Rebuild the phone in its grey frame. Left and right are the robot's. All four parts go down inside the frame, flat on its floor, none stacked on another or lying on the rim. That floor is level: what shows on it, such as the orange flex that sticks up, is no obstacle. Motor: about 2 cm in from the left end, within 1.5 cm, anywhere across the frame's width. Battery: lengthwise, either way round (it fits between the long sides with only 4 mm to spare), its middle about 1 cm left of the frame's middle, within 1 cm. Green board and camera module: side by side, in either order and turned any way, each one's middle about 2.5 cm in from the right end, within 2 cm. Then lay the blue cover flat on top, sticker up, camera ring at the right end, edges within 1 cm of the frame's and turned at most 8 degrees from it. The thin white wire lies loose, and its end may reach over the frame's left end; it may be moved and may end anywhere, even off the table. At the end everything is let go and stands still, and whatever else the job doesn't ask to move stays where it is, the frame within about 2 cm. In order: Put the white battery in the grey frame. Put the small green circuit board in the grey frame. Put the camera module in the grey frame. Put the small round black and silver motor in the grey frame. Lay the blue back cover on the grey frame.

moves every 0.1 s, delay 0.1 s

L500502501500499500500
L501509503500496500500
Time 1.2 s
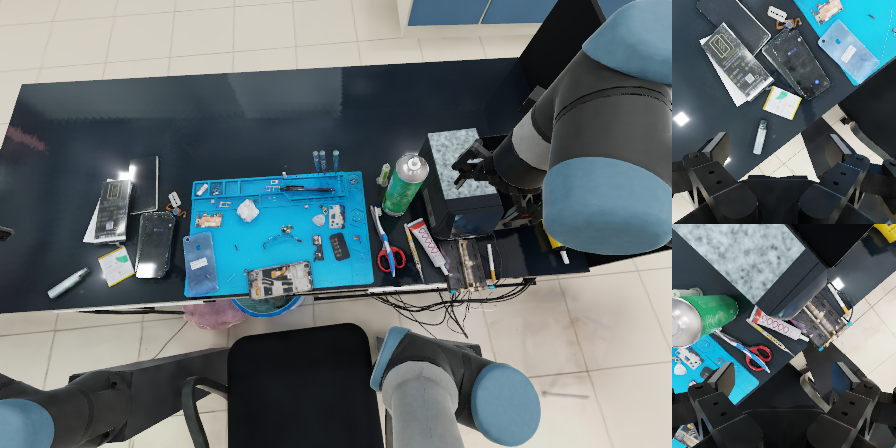C572 R561615303500600496578497437085 L362611295501600502579500439085

L502520507500491500500
L504534511499485500500
L505548514499478500500
L505561515498472500500
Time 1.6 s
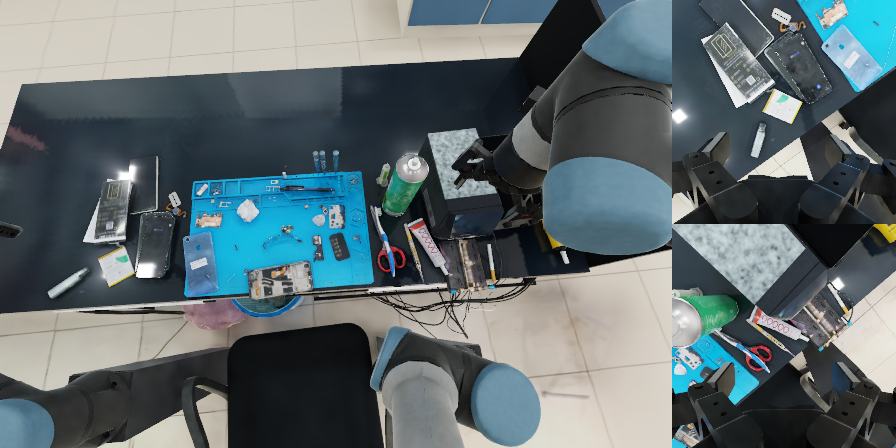C572 R561615303500600496578497437085 L362616297501600503584500446085

L504573514498467500500
L503582511498463500500
L502588507498460500500
L500592502498458500500
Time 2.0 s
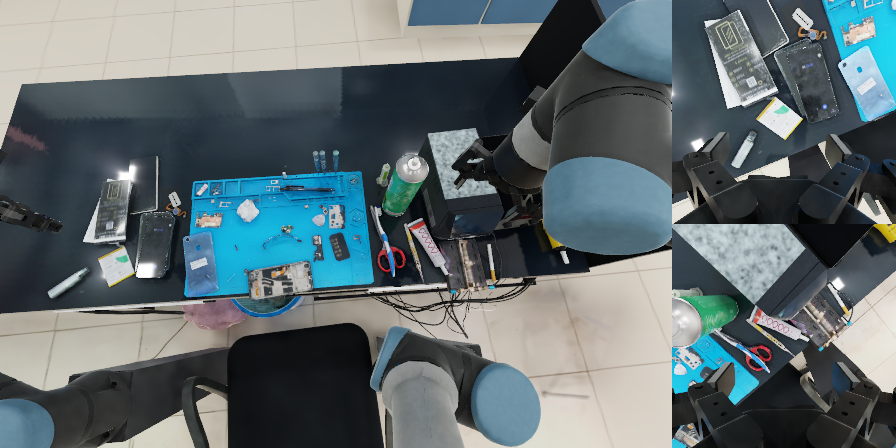C572 R561615303500600496578497437085 L364633301501600502596499471085

L498593496498456500500
L495592489498456500500
L493589483498456500500
L491583478498458501500
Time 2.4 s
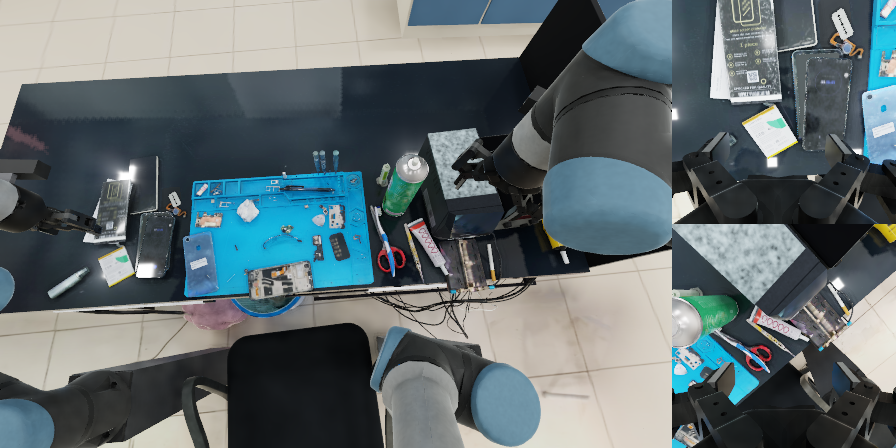C572 R561615303500600496578497437085 L364654301501600501600499507085

L490575475499461501500
L490565474499464501500
L490555474499469501500
L491544477499475501500
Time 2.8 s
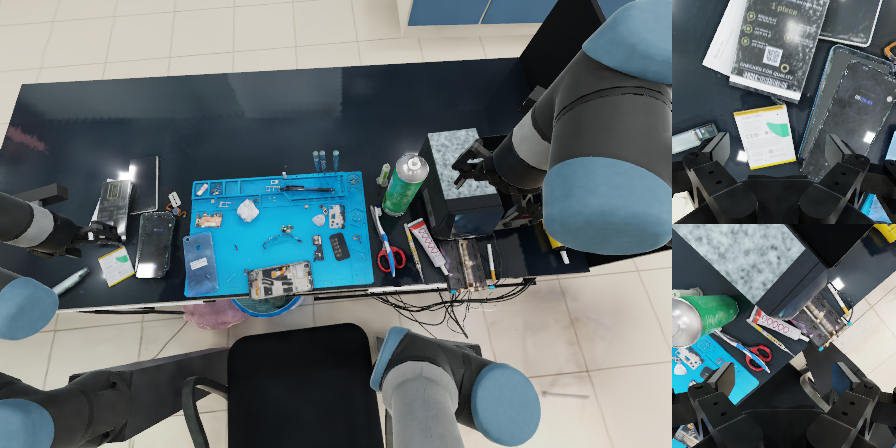C572 R561615303500600496578497437085 L362671296500600501592499538085

L493532482499482501500
L495521487499488500500
L496513491499493500500
L497508494499497500500
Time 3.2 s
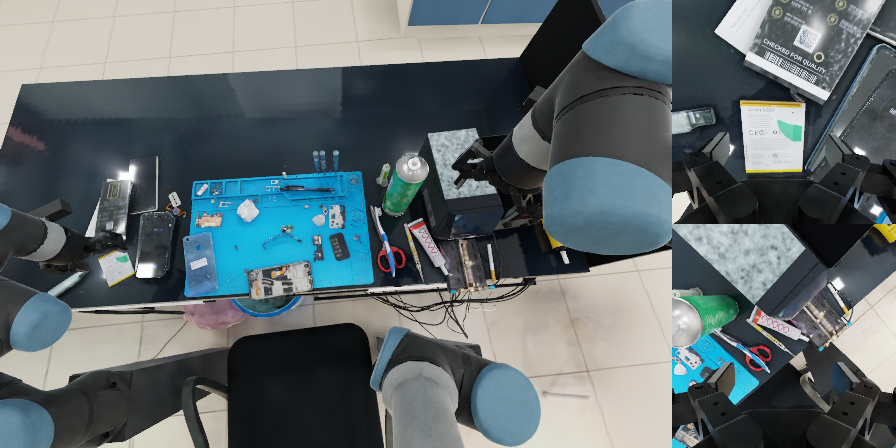C572 R561615303500600496578497437085 L360678292500600501586499551085

L498505495
L499503496
L499503496
L499502497
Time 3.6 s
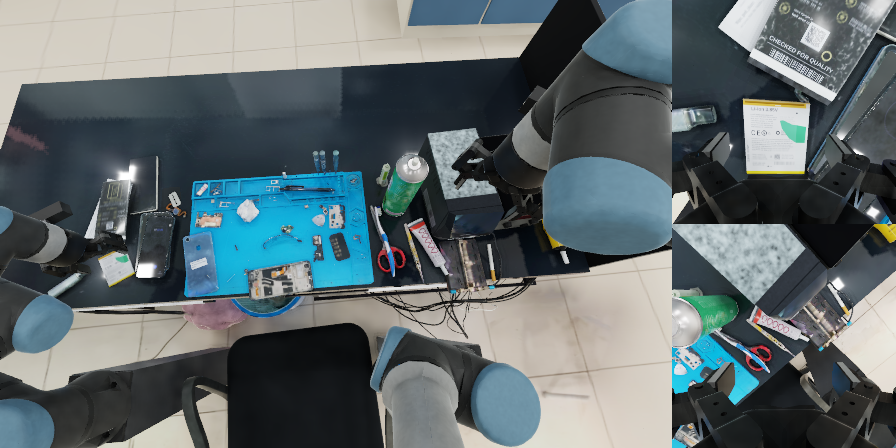C572 R561615303500600496578497437085 L360679292500600500585500552085

L499502498
L500501499
hold
hold
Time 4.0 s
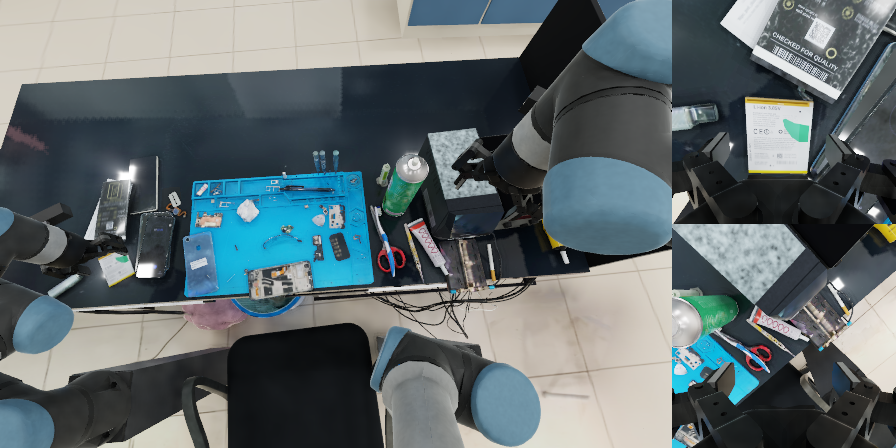C572 R561615303500600496578497437085 L360679291500600500585500552085

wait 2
L500502500500500500491
L501504500500500500491
L501505500500500500491
L501506500
L501507500
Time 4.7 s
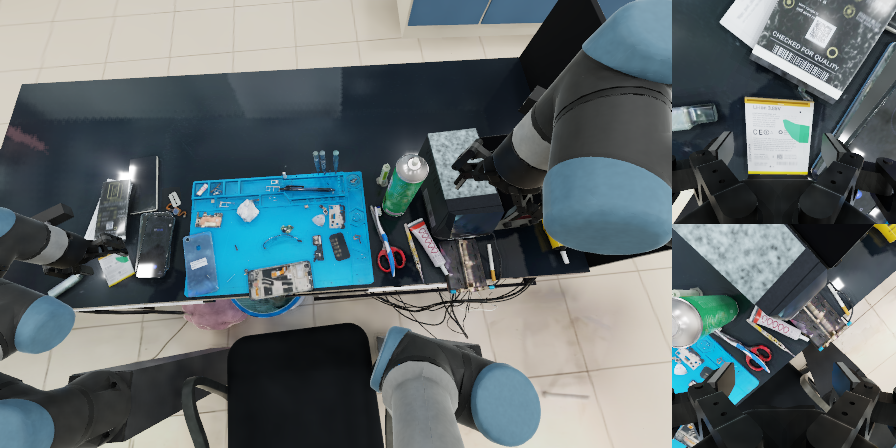C572 R561615303500600496578497437085 L360680291500600499585500552076

L501506500
L501506499
L501505499
L500505500
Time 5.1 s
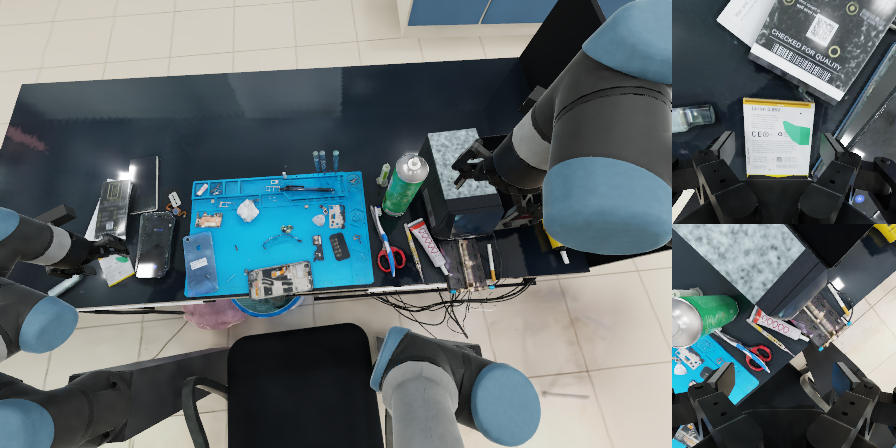C572 R561615303500600496578497437085 L360682291500600499585500552076

L500505500
L500505500
L500504500
L500504500
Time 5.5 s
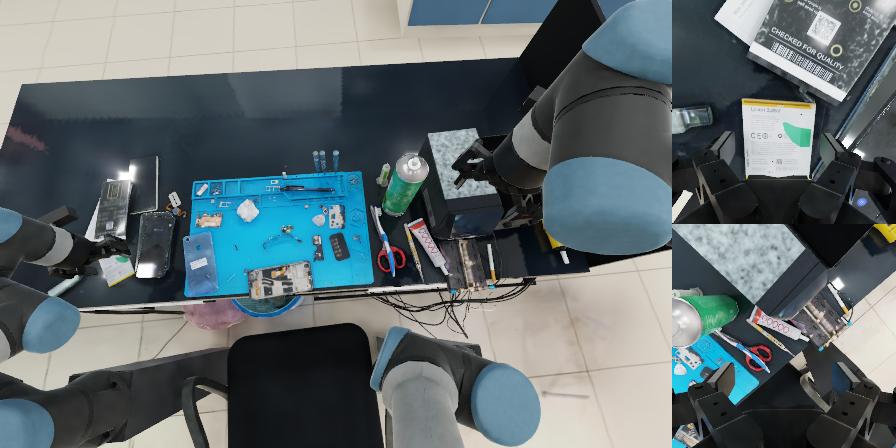C572 R561615303500600496578497437085 L360683291500600499585500552076

L500504500
L500504500
L500504500
L500504500
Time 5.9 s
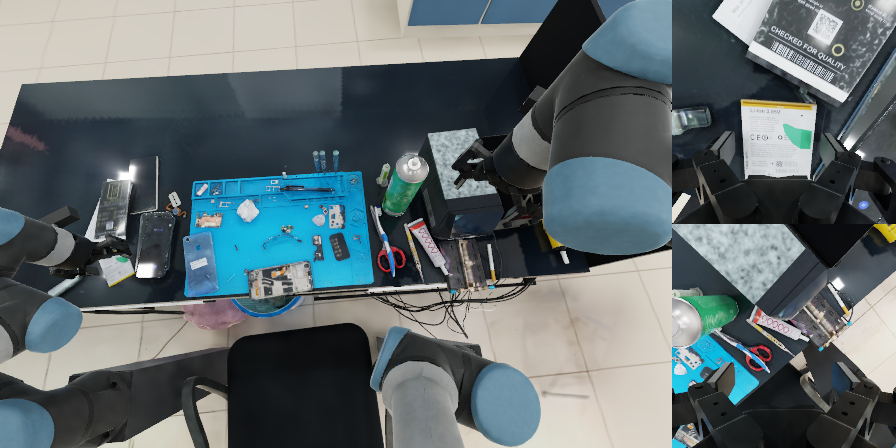C572 R561615303500600496578497437085 L360684291500600499585500552076

L500504500
L500504500
L500503500
hold
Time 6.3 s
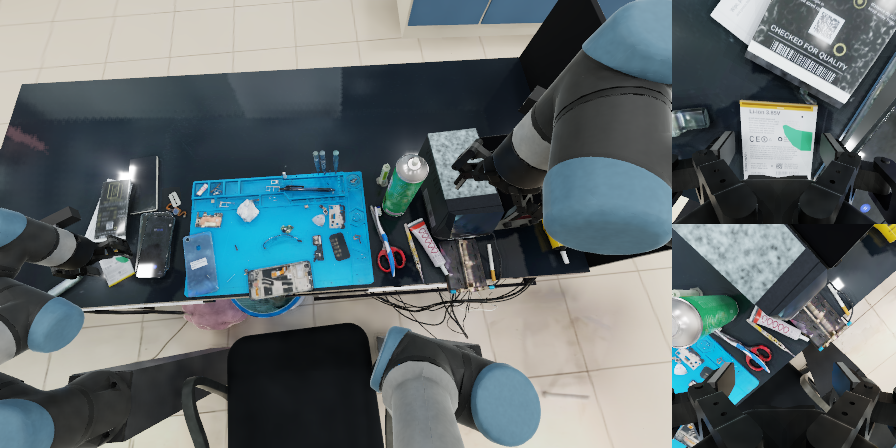C572 R561615303500600496578497437085 L360685291500600499585500552076

hold
hold
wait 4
L500500500500500500492
L500499500500500500492
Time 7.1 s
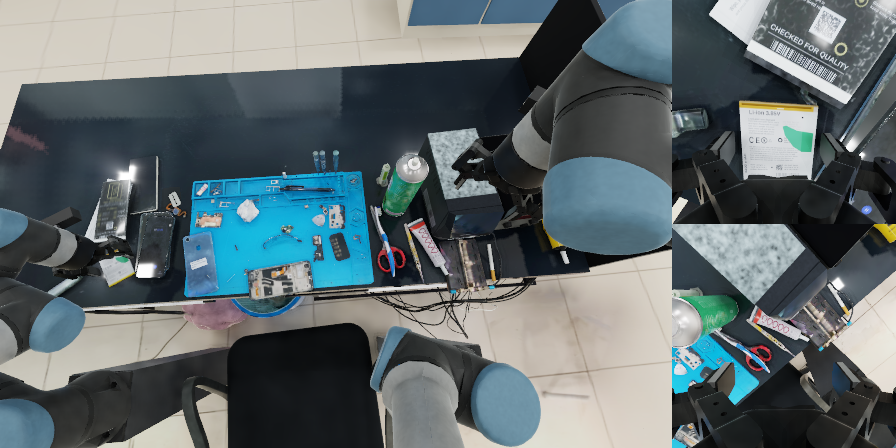C572 R561615303500600496578497437085 L360685291500600499585500552076

L500499500500500500488
L500498500500500500488
L500497500500500500491
L500497500501500500493
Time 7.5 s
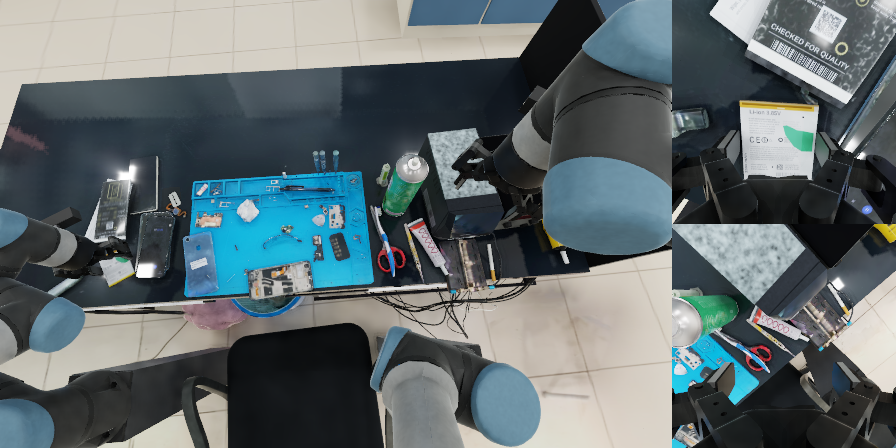C572 R561615303500600496578497437085 L360685291500600499585500552066

L501497499501500500492
L501497497501500500492
L501496496500500500460
L500496495500500500460
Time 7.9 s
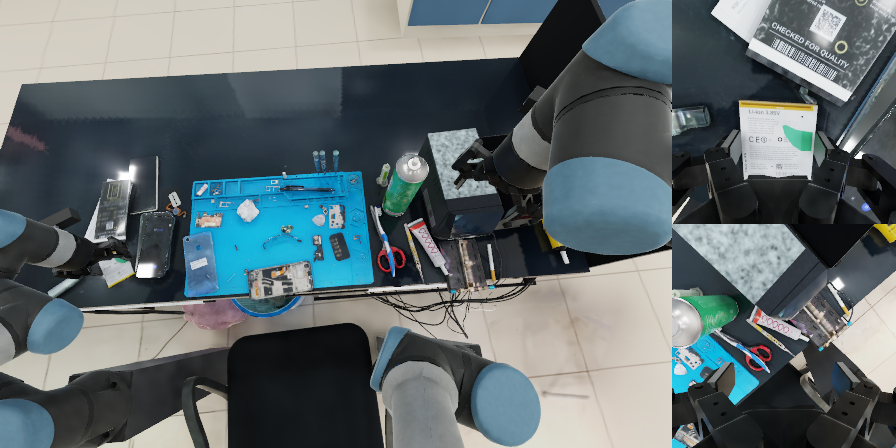C572 R561615303500600496578497437085 L360684290500600500585500552063

L500479494500500500460
L500463494
L500465495
L501472498
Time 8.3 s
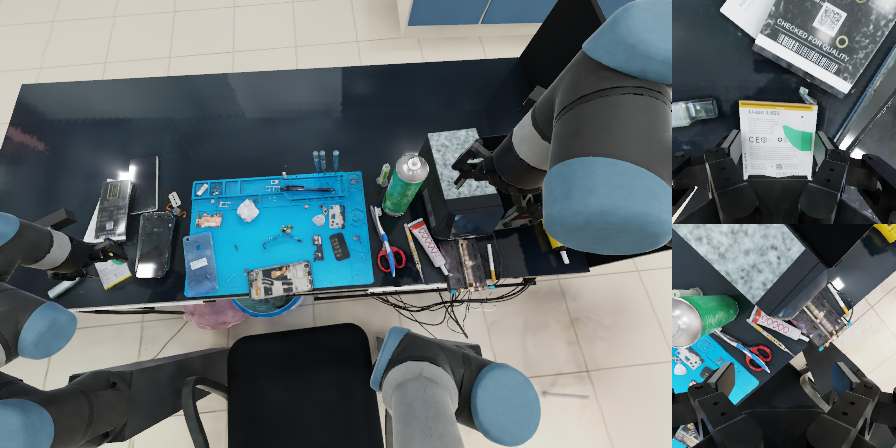C572 R561615303500600496578497437085 L360681289500600499585500552063

L501482499
L501490501
L501494501
L501496502
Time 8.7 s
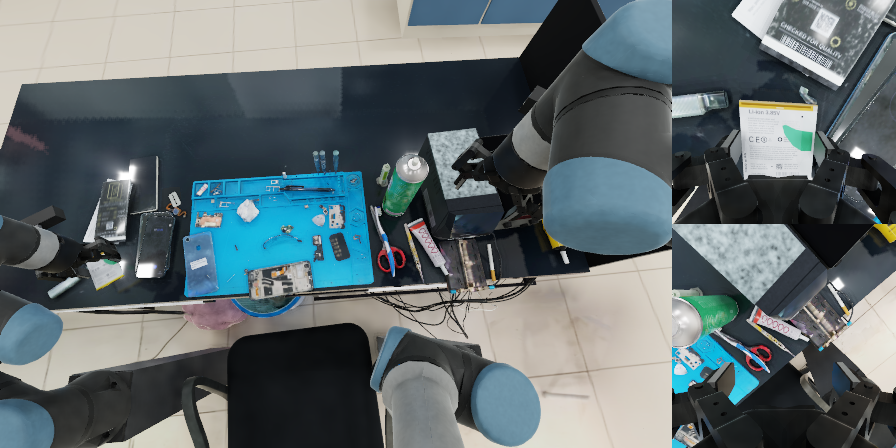C572 R561615303500600496578497437085 L360676288500600499585500552063

L501497502
L501498502
hold
hold
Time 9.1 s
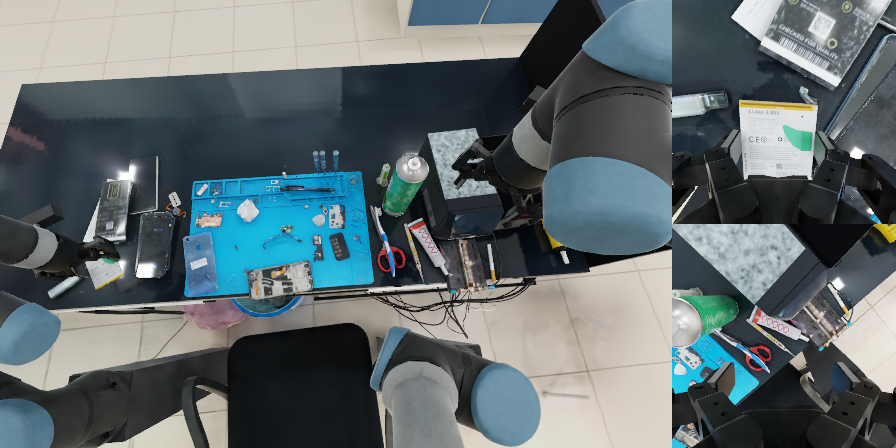C572 R561615303500600496578497437085 L360675289500600500585500552063

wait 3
L501501500
L504501502500498501490
L509501504500496501490
L514500507500494501490
L521499510500491500490
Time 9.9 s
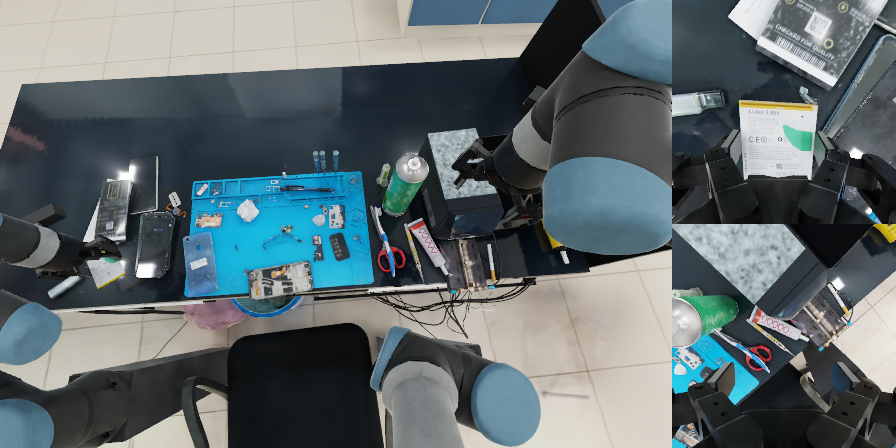C572 R561615303500600496578497437085 L362675289500600500584500554063

L527499514500489500490
L534498516500486500490
L541498518500484500490
L548498518500482500490
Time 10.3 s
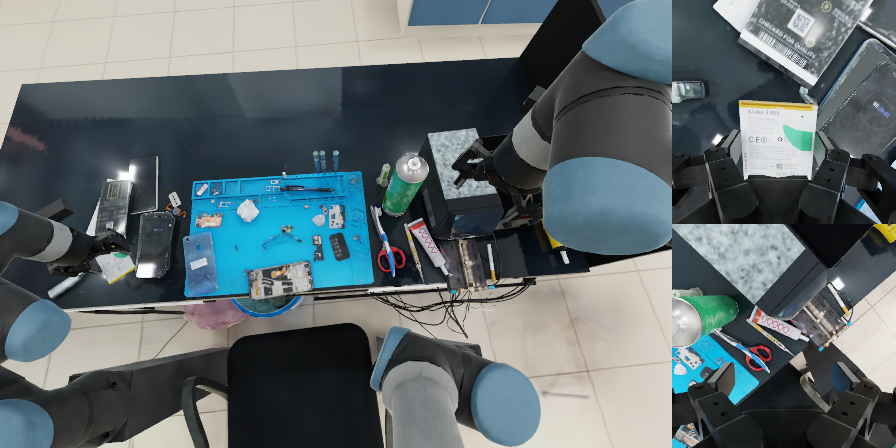C572 R561615303500600496578497437085 L368675292500600500579500562063

L555499518500480500490
L561499517500478500490
L567500515500476500490
L572500513500475500490
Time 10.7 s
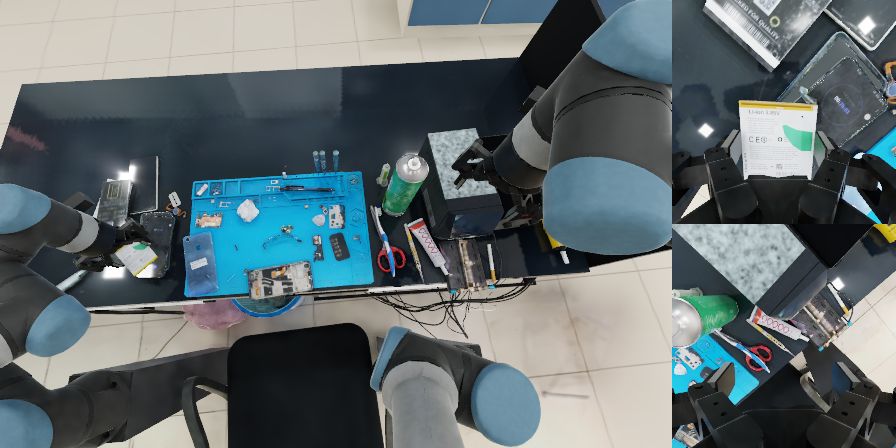C572 R561615303500600496578497437085 L382674297500600500567500574063

L576501510500474500490
L579501506500474500490
L582502502500473500490
L584503498500473500490
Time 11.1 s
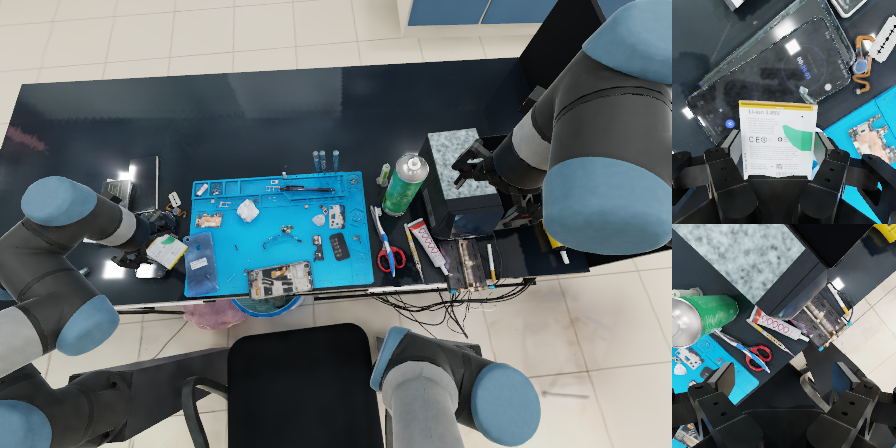C572 R561615303500600496578497437085 L400674299500600500550500587063

L585504493500473500490
L585505489500473500490
L584505485500474500490
L582506481500474501490
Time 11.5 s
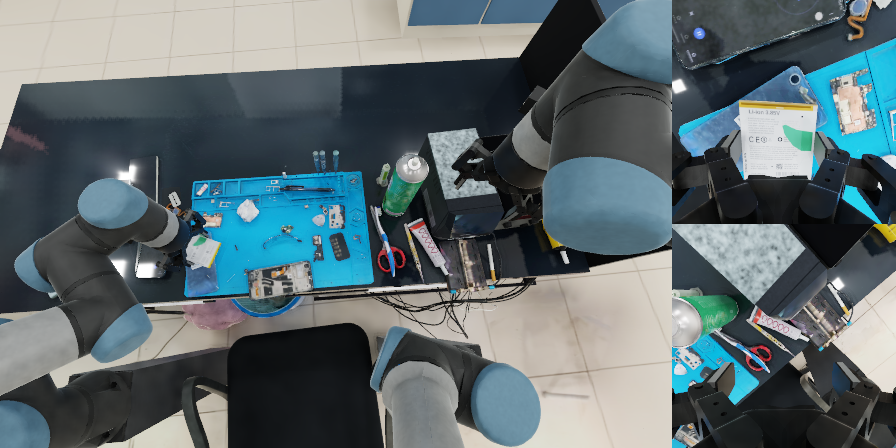C572 R561615303500600496578497437085 L420675297500600500529500596063

L580506478500475501490
L576507475500476501490
L571507473500477500490
L566507472500479500490
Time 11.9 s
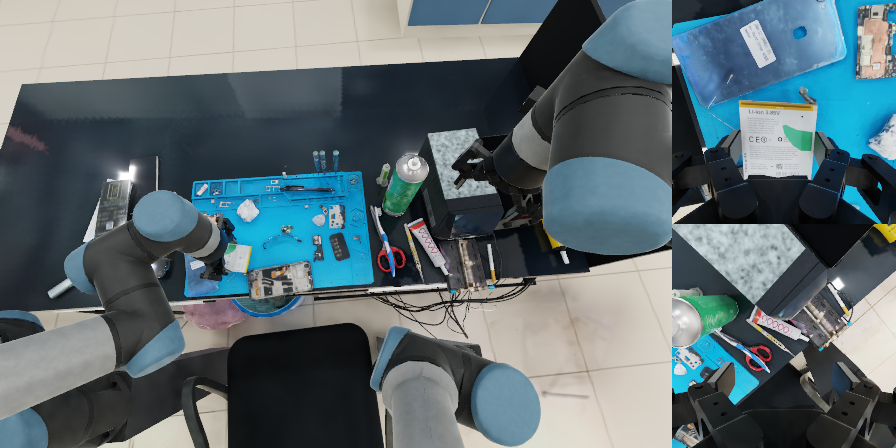C572 R561615303500600496578497437085 L439677292500600499509501600063

L560507472500480500490
L553507473500482500490
L546506474500485500490
L538506477500487500490
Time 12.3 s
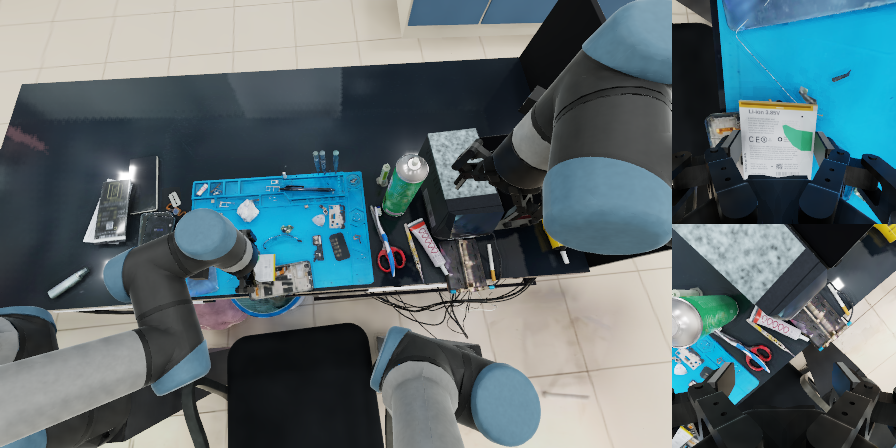C572 R561615303500600496578497437085 L453678285500600500492500600063

L530505481500490500490
L522503486500493500490
L514502491500495500490
L508501495
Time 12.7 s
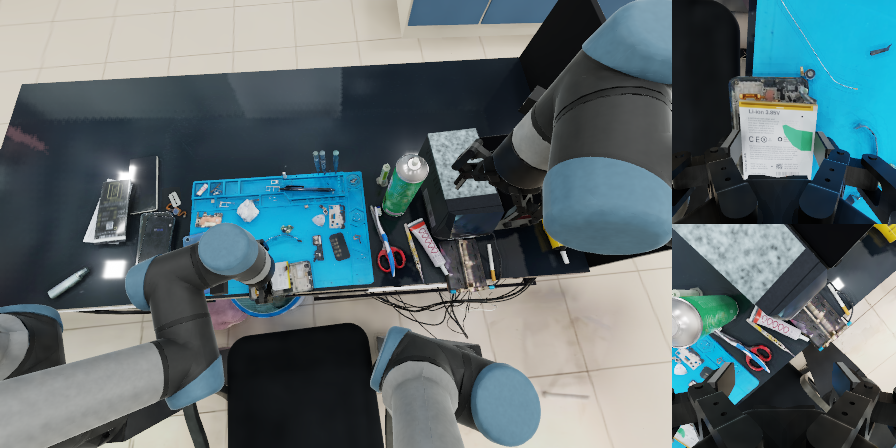C572 R561615303500600496578497437085 L460679281500600500485500599063

L504501498
L502501499
hold
hold
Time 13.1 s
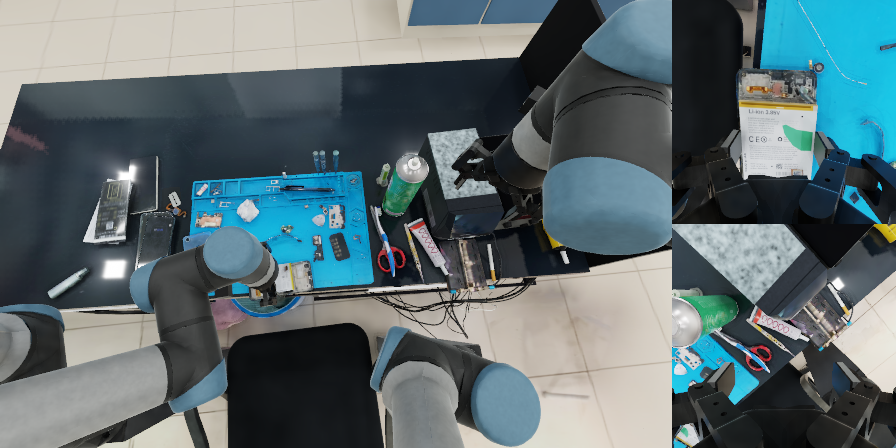C572 R561615303500600496578497437085 L461680280500600500483500599063

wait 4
L500501500
L501502500
L501503499
L501504499500501500490
L501504499
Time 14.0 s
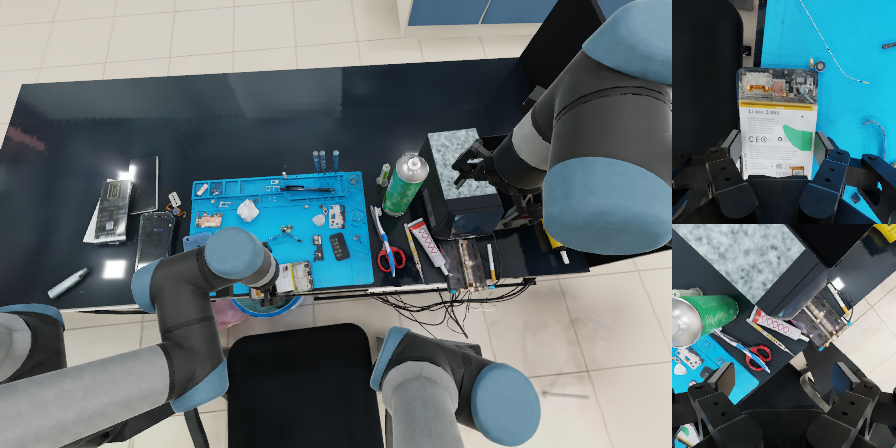C572 R561615303500600496578497437085 L462680280500600500483500599063

L501504499
L500505499
L499505499
L499505499
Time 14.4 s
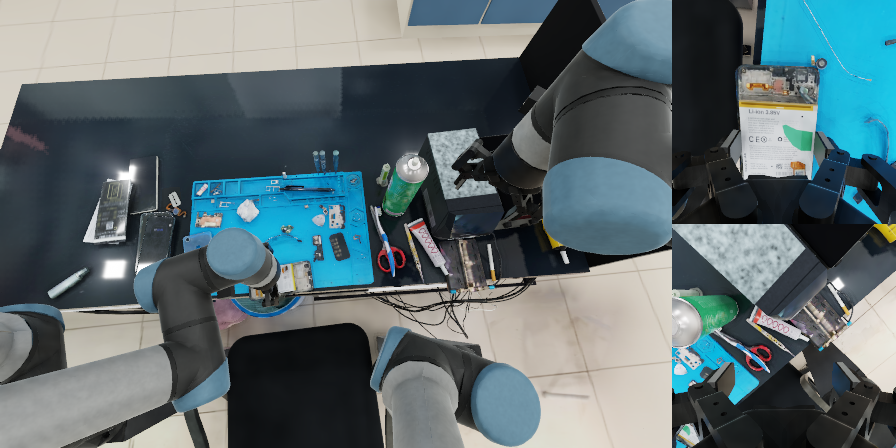C572 R561615303500600496578497437085 L462681280501600500484500599063

L498505499
L498505499
L498504499
L498503499
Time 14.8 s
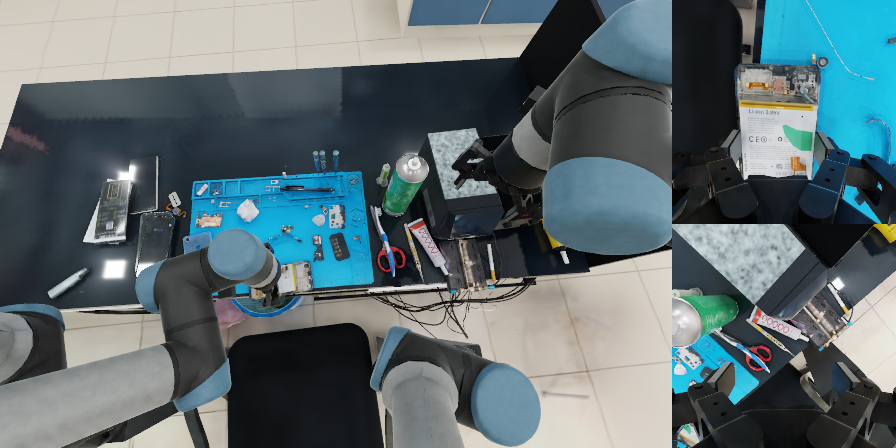C572 R561615303500600496578497437085 L462682280501600500484500599063

L498502499
L498502499
L498502499
L498501499
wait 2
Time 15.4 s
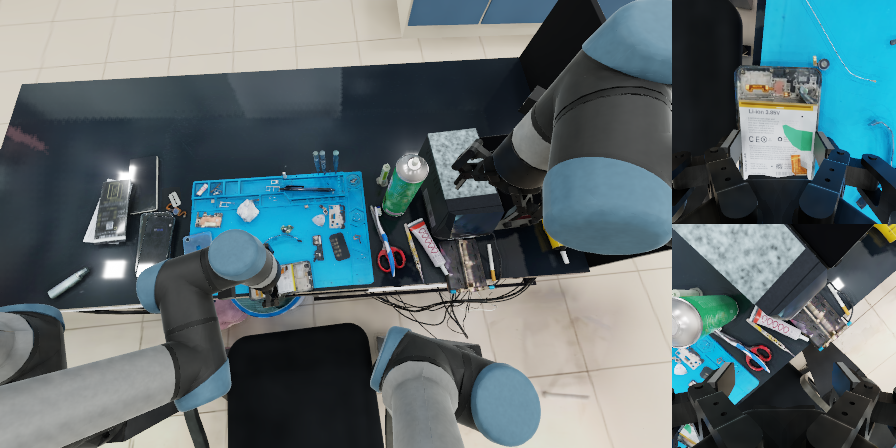C572 R561615303500600496578497437085 L462682280500600500484500599063

hold
hold
hold
L501499501500500500514
L501499501500500500506
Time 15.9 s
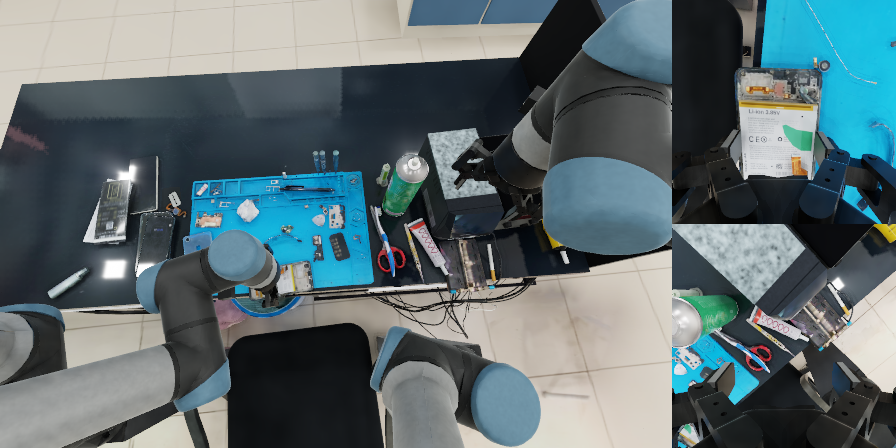C572 R561615303500600496578497437085 L461683280500600500484500599063

L501499501500500500515
L501499501500500500515
L501498501500500500514
L501498501500500500506
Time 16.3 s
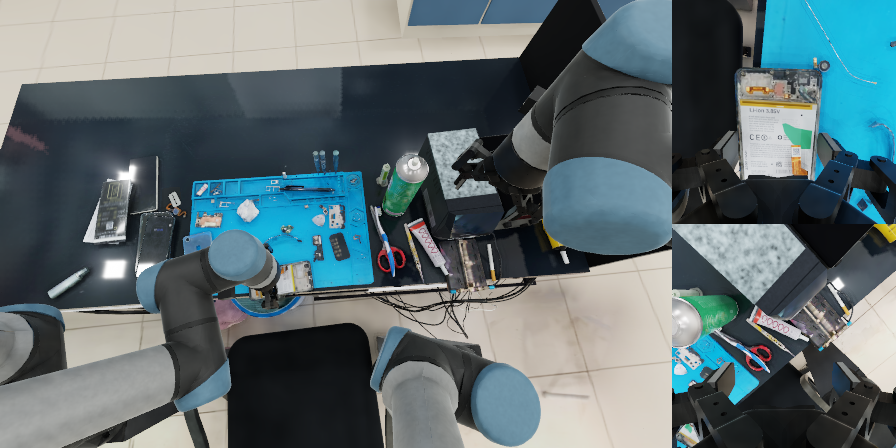C572 R561615303500600496578497437085 L461682280500600499484500599076

L501495500
L500492500
L500487500500500500469
L500484500500500500469
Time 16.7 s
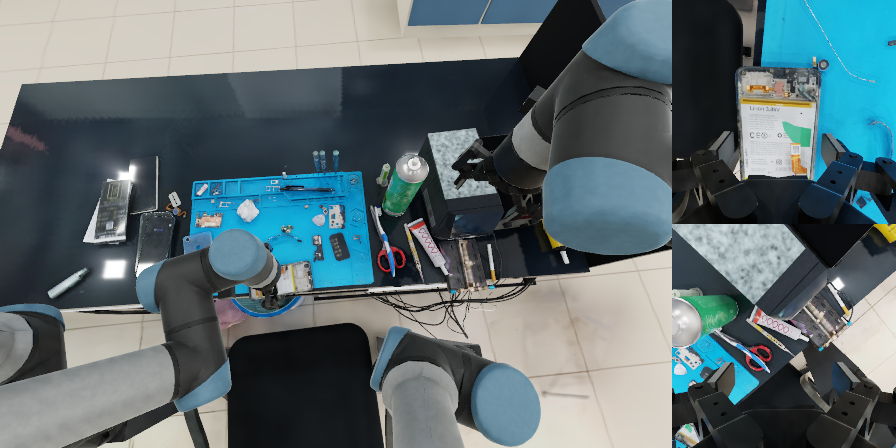C572 R561615303500600496578497437085 L462681280500600499484501599078

L500486500500500500469
L500490500
L500494500500500500480
L500497500501500500494
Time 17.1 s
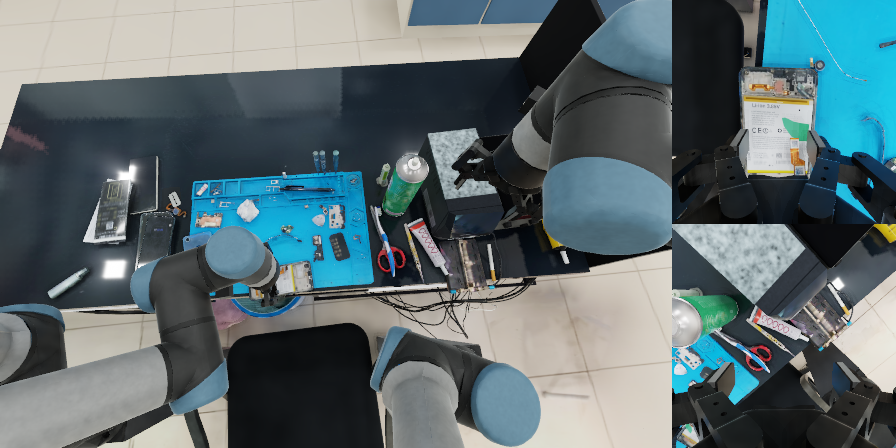C572 R561615303500600496578497437085 L462678280499600499484501599046

hold
hold
hold
hold
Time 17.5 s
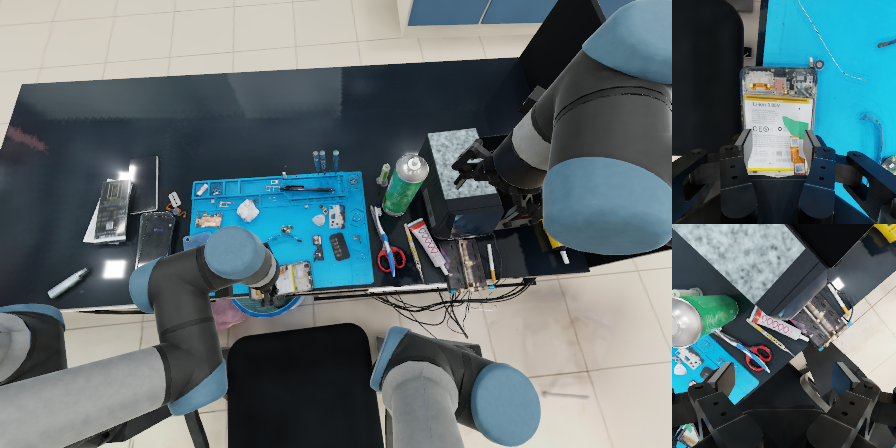C572 R561615303500600496578497437085 L462678280500600500484500599046

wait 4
L500500501
L501500502499503500500
L501500504499506500500
L503500508499510500500
L504500511499515500500
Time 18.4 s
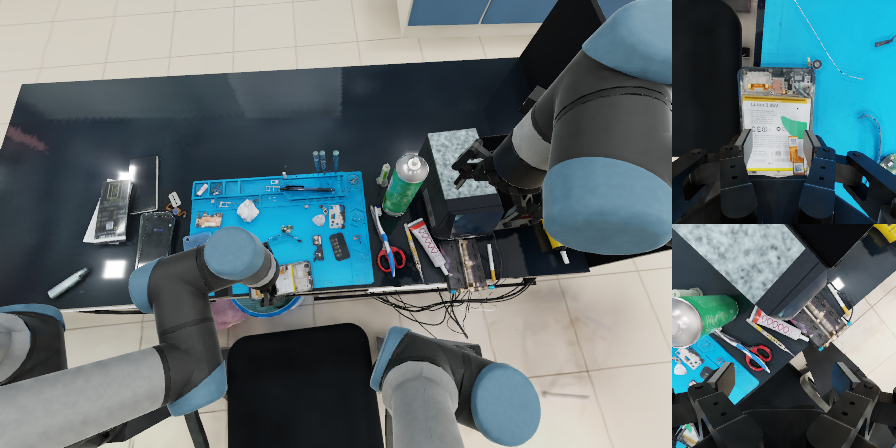C572 R561615303500600496578497437085 L462678280500600500487500599046

L505500514499519500500
L506500517499523500500
L507500520499527500500
L507500522499530500500
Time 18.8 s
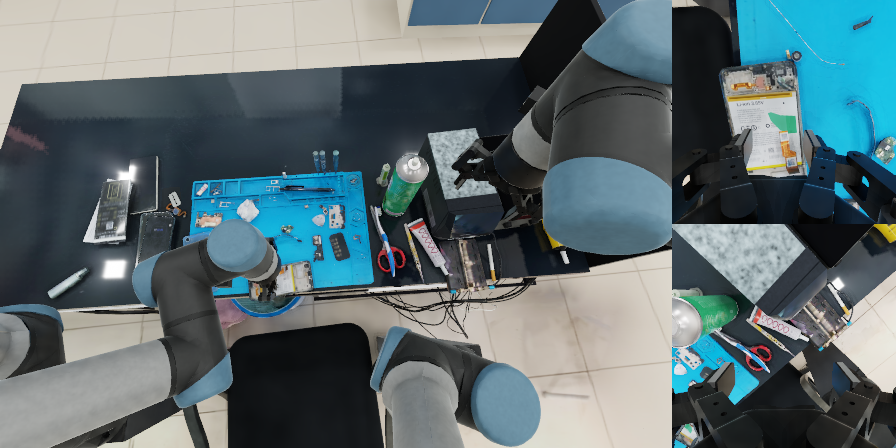C572 R561615303500600496578497437085 L463677284500600500503500600046

L508500525499533500500
L508500527499535500500
L508500529499537500500
L507501530499539500500
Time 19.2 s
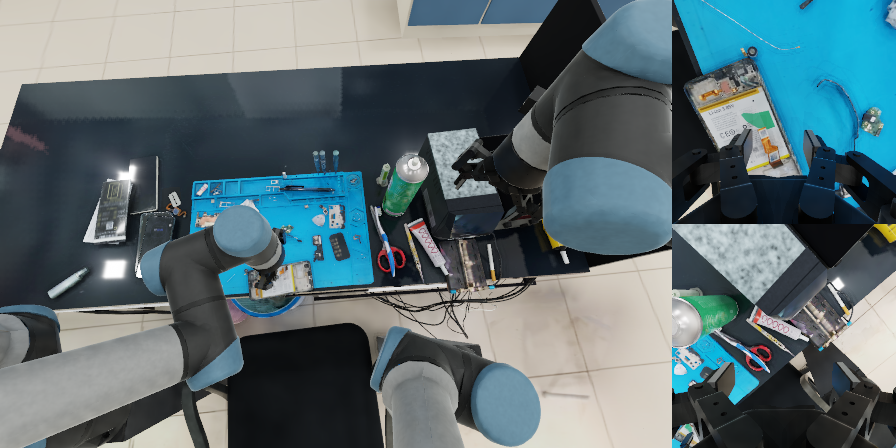C572 R561615303500600496578497437085 L464677290499600500531500595046

L506501531500540500500
L506501532500540500500
L505502533499540500500
L505502533499540500500
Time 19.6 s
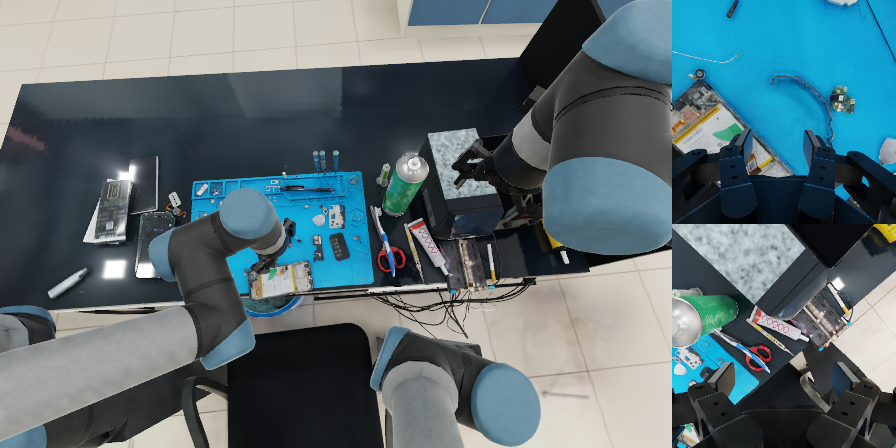C572 R561615303500600496578497437085 L466677297500600500560500580046

L504502533499539500500
L503502532499538500500
L502502531499537500500
L502502529499535500500
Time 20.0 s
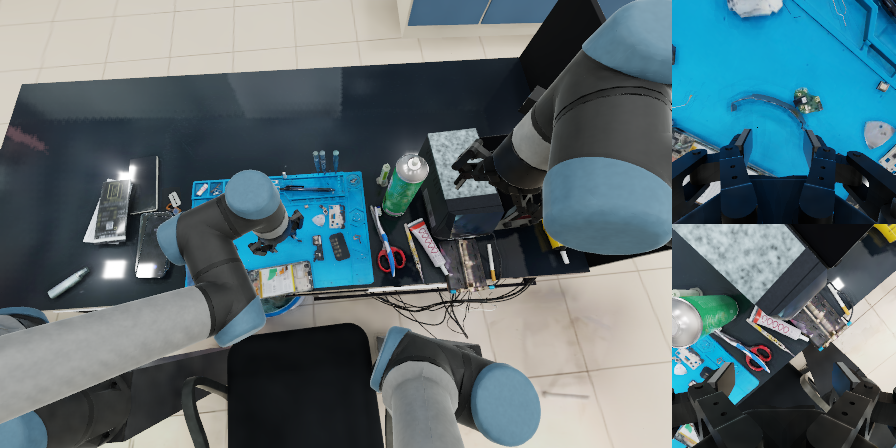C572 R561615303500600496578497437085 L467677304500600500580500560046

L501502527499532500500
L501503525499529500500
L501503522500525500500
L501503519500521500500
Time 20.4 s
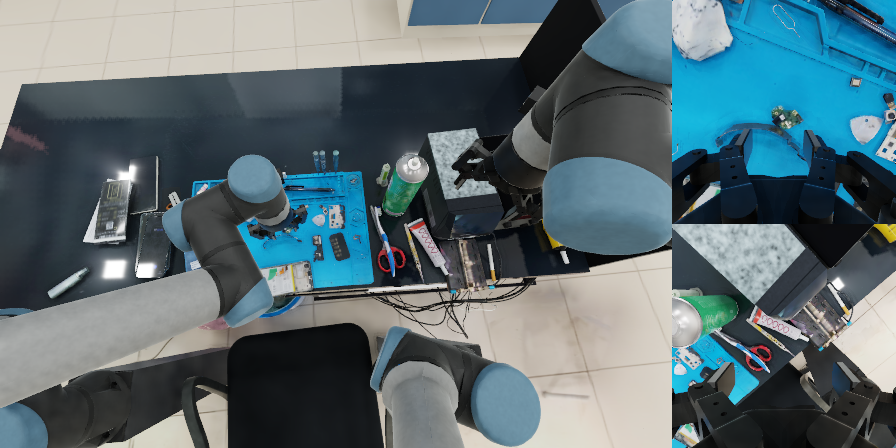C572 R561615303500600496578497437085 L467678311499600500594500533046

L500502515500517500500
L500502512499512500500
L500502508499508500500
L500501505499505500500
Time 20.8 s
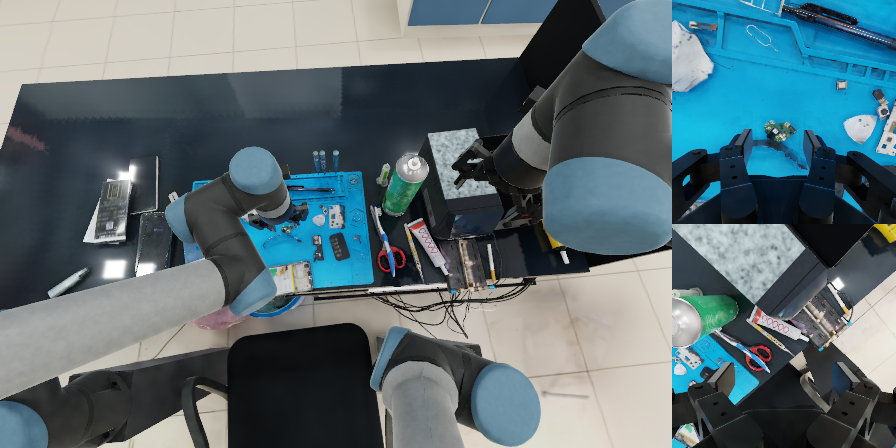C572 R561615303500600496578497437085 L467678314500600500598500520046

L500501503
L500501502
hold
hold
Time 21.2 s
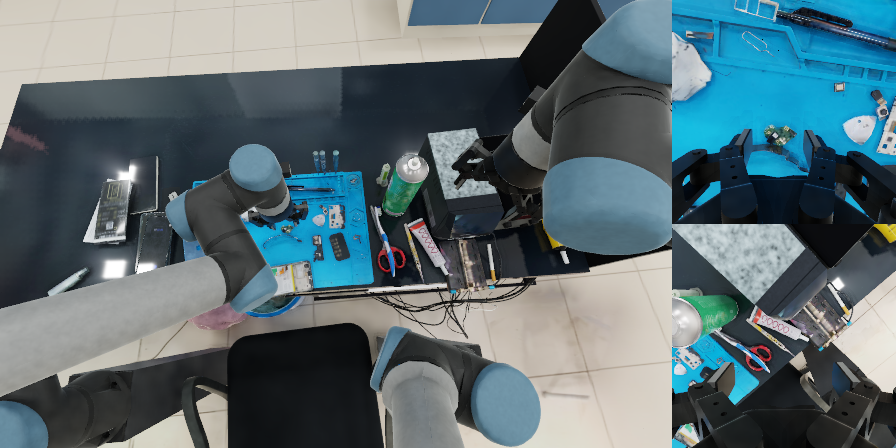C572 R561615303500600496578497437085 L467678315500600500598500517046

hold
hold
hold
hold
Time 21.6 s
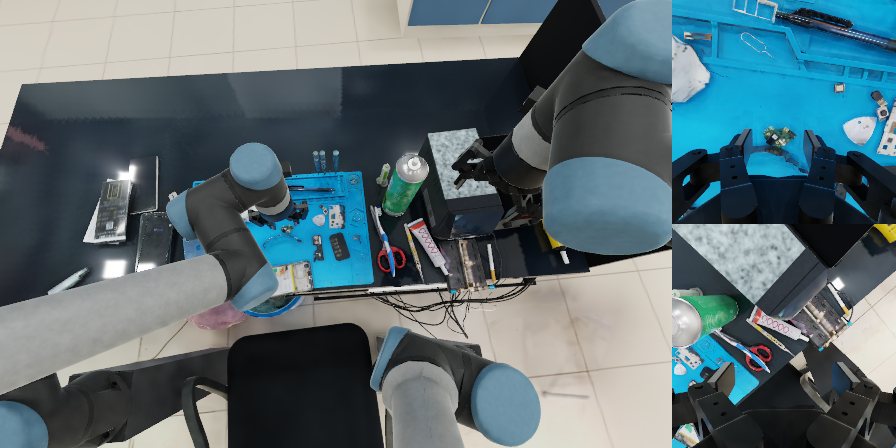C572 R561615303500600496578497437085 L467678315500600499598500517046

hold
L502504499
L503507498
L503510498
L502512498
L501511498
L500511498
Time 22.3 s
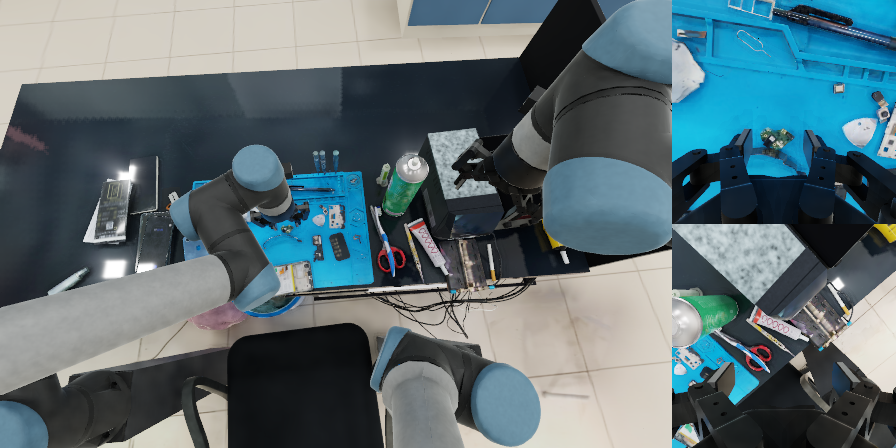C572 R561615303500600496578497437085 L468680315500600500598500518046

L500509498
L500507498
L500505498
L499504498
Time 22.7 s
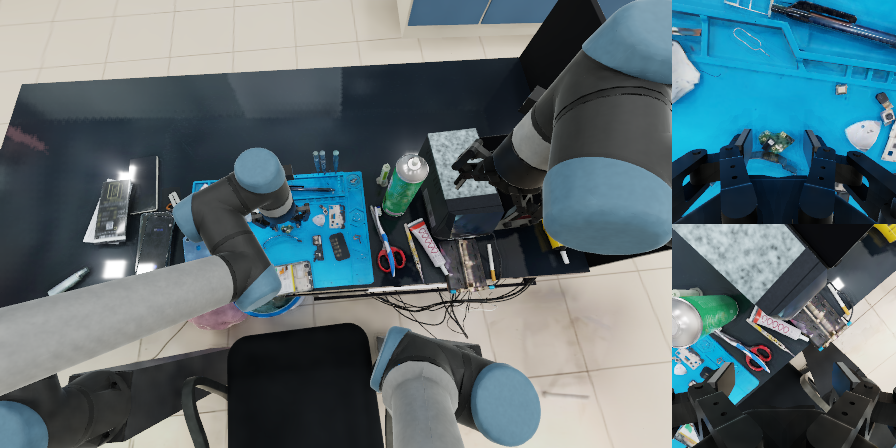C572 R561615303500600496578497437085 L468682315500600500598500518046

L499503498
L499502499
L499501499500499500460
L500501500500499500460
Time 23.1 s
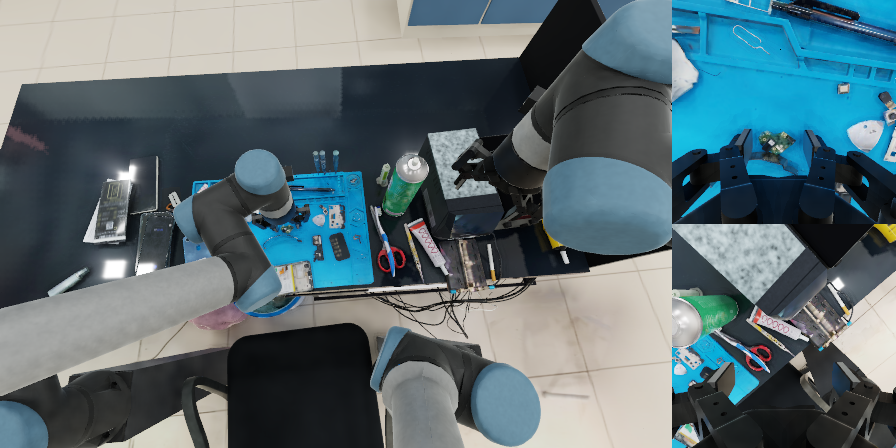C572 R561615303500600496578497437085 L467683315500600499598500517046

L500500500500499500460
hold
L500499500500500500464
L499496500500500500468
